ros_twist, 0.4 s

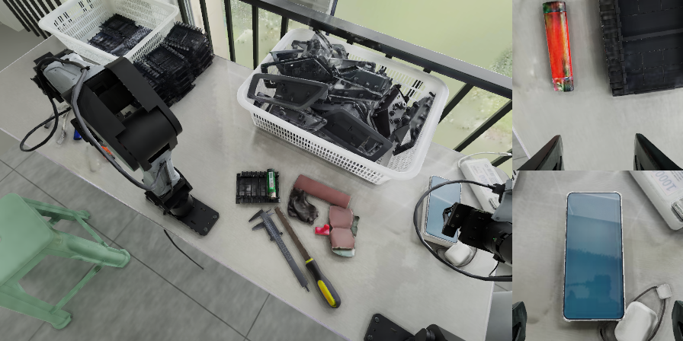R 271 -276 137, 60 13 -79, 21 -98 0, 95. L 34 548 95, 1 16 -99, 96 -27 -3, 46. Camera -114 2 695, 39 26 -88, 54 -84 -1

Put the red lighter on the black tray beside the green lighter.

right_twist: {linear: {x: 0.002, y: -0.002, z: 0.003}, angular: {x: -0.02, y: -0.01, z: -0.02}}
right_gripper: {position: 0.096}
left_twist: {linear: {x: -0.044, y: 0.066, z: -0.046}, angular: {x: 0.01, y: -0.01, z: 0.14}}
left_gripper: {position: 0.046}
